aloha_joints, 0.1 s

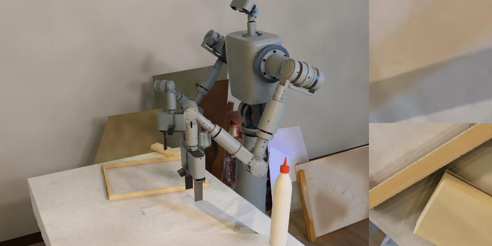R joints 131 -93 -115 -95 23 123 -16, 359 -89 65, -1 15 -99, 80 -60 -10, 88. L joints -118 -86 103 -111 -11 134 -19, 453 417 107, -4 1 -100, 0 -100 -1, 88. Camera 945 1679 875, -32 -88 -34, -94 34 0
[-2.058, -1.507, 1.800, -1.938, -0.197, 2.333, -0.324, 1.00, 2.280, -1.630, -2.002, -1.662, 0.409, 2.148, -0.281, 1.00]

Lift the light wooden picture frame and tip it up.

[-2.058, -1.507, 1.800, -1.938, -0.197, 2.333, -0.324, 1.00, 2.367, -1.771, -2.200, -1.528, 0.408, 2.139, -0.386, 1.00]
